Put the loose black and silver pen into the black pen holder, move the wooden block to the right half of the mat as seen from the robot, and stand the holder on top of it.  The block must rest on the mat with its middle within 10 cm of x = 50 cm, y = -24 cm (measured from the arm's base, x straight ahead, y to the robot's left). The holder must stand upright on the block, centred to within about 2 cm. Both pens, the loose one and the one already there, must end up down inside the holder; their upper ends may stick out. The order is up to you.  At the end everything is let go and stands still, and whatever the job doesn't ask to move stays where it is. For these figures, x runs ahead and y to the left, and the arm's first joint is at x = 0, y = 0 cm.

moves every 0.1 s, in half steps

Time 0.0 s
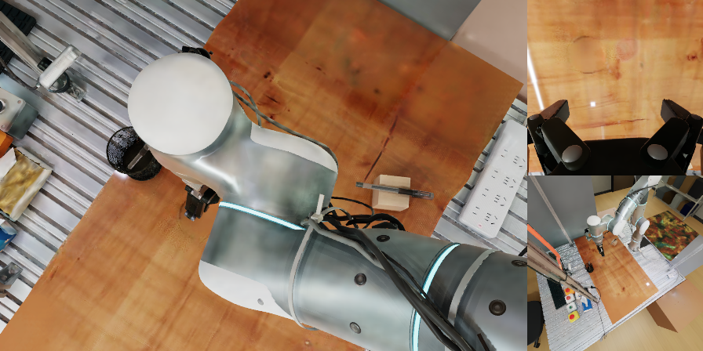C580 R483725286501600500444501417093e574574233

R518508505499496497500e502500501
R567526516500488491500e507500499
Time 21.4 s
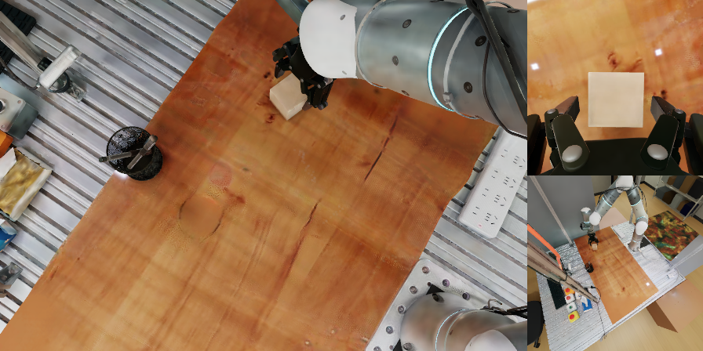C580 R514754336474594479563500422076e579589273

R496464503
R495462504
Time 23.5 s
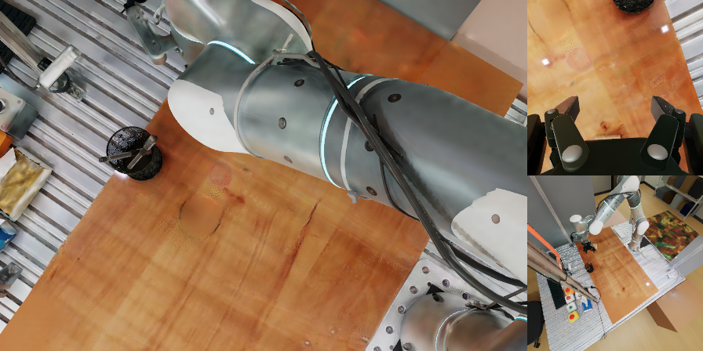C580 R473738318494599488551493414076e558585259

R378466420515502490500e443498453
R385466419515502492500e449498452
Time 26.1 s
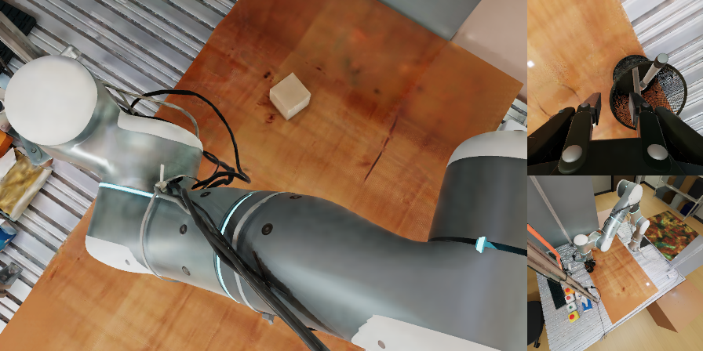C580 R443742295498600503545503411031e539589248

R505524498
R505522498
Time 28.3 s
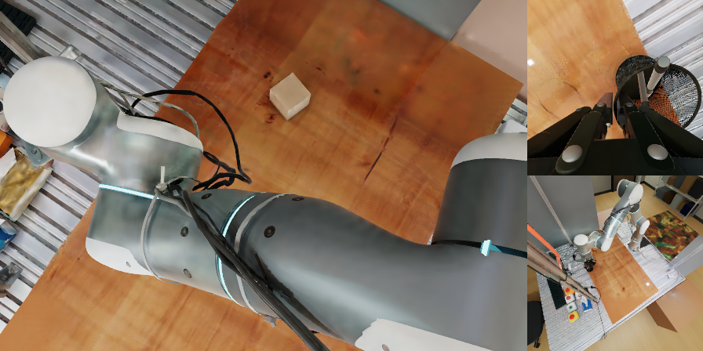C580 R444741295499600503545503411004e540588248

hold
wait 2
R518494517e511496501
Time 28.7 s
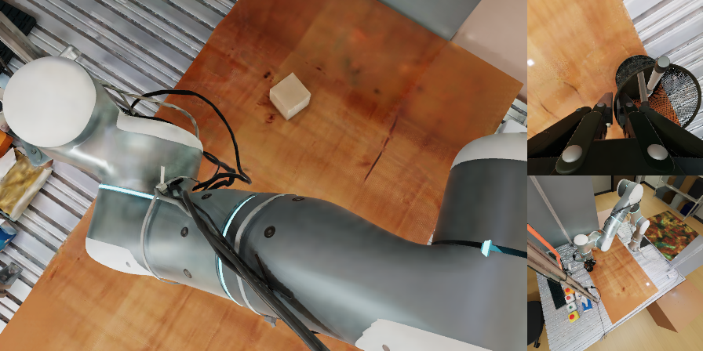C580 R444741295498600503546503411004e541588248

R569474558501498498497e539480499
R642452607e579460493
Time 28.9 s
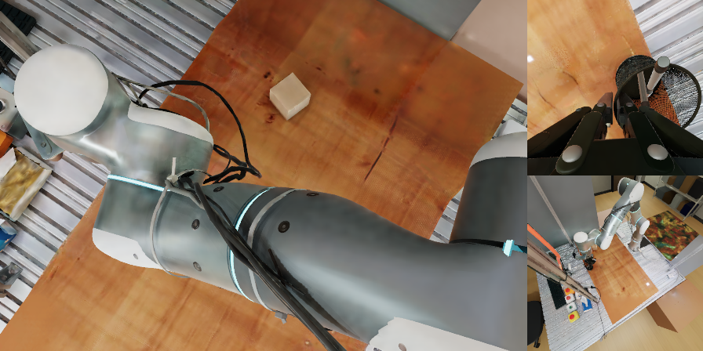C580 R450738300499600503549503413004e545585247

R712436643504506497497e616448483
R760432646504510497497e637444470
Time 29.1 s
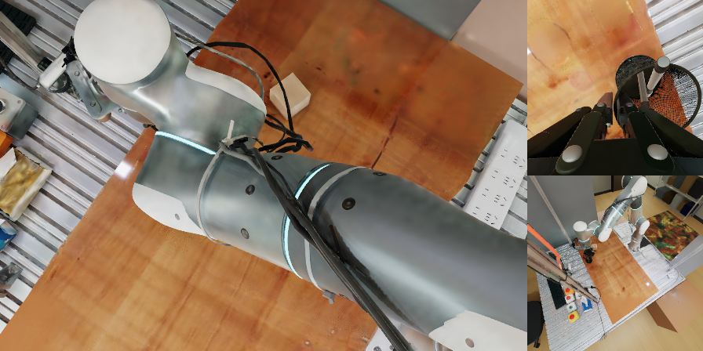C580 R470732313499600504550504413004e555581246

R677458585501510498497e591466475
R677466560501510498497e587470465
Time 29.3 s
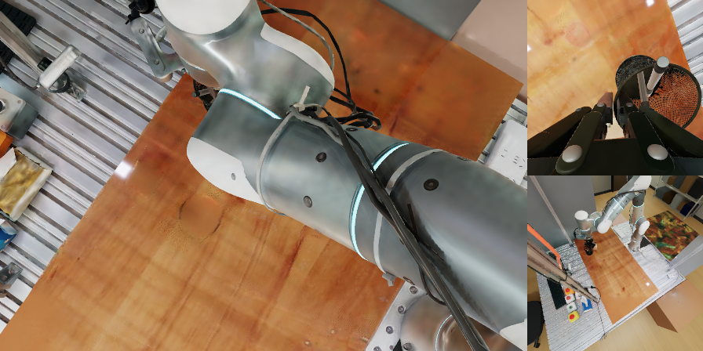C580 R488727321500600504547504412004e565577243

R690468540498500499497e596472454
R704468538496508503497e599474447
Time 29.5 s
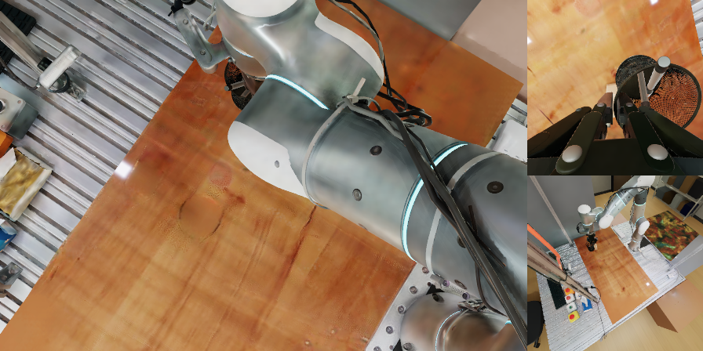C580 R505724325499600503549503413004e573575239

R649480524498510504497e569484460
R570492506500506500497e532494479
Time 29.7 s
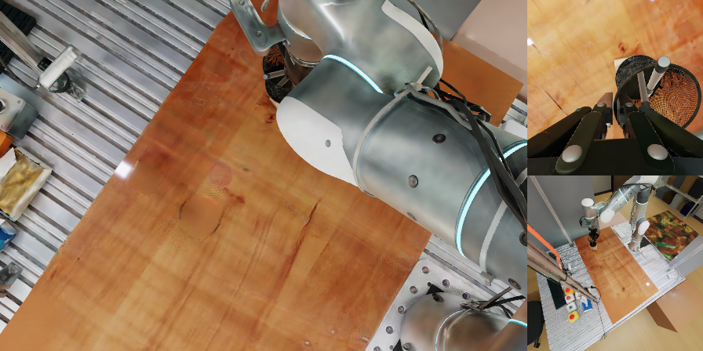C580 R517722327498600503546503411004e579574236

R522500498
R504502497
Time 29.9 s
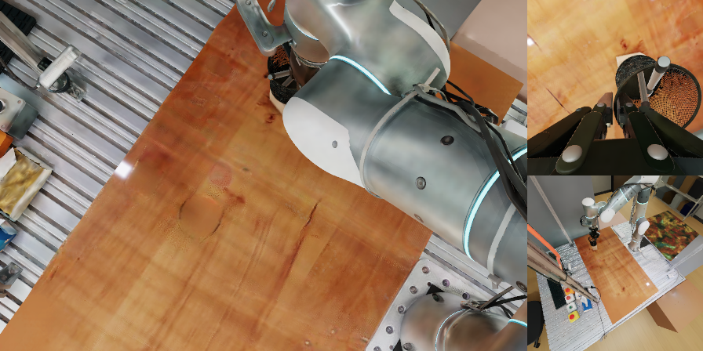C580 R518722327499600503546503411004e580573235

R503502499
R503502499
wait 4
R502514501
R500526500
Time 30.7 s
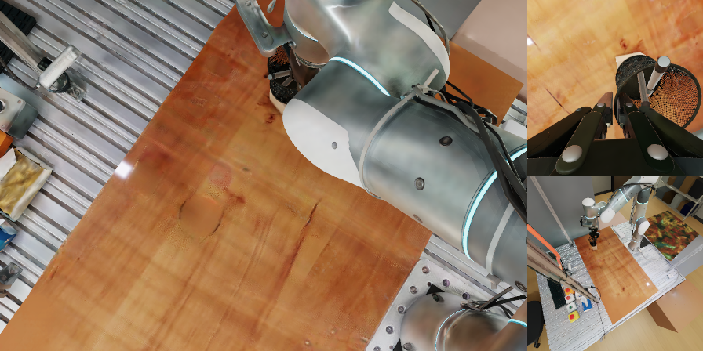C580 R518723327498600503546504411004e579574236

R504534497
R505534496
